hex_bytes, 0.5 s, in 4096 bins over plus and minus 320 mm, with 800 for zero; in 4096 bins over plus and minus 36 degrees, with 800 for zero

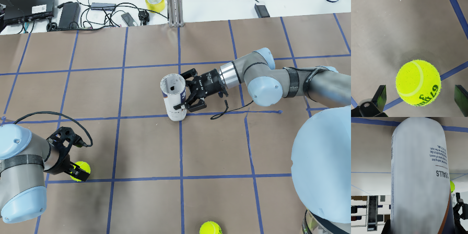R -50 669 368, -92 34 -18, 20 0 -98, 73. L -378 737 145, 0 100 0, 88 0 -48, 87. Camera 799, -6 91 41, 100 6 0

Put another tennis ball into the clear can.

8008008018008008009E080080186C800800800000
